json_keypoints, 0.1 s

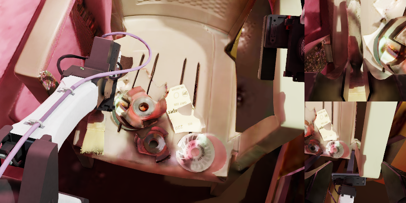R 279 -223 322, 48 2 -88, 2 -100 -1, 87. L 295 163 52, 35 14 -93, -5 -99 -16, 22. Camera 13 1 801, 37 3 -93, 7 -100 0
{"right": {"points": [221.7, -225.4, 427.4, 278.4, -169.9, 322.6, 280.4, -276.9, 321.7]}, "left": {"points": [252.5, 146.5, 163.3, 293.6, 142.3, 48.8, 295.6, 183.2, 55.5]}}

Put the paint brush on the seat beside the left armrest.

{"right": {"points": [221.7, -225.4, 427.4, 278.4, -169.9, 322.7, 280.3, -276.9, 321.7]}, "left": {"points": [256.5, 151.9, 156.9, 302.8, 160.2, 46.0, 304.0, 179.8, 49.8]}}
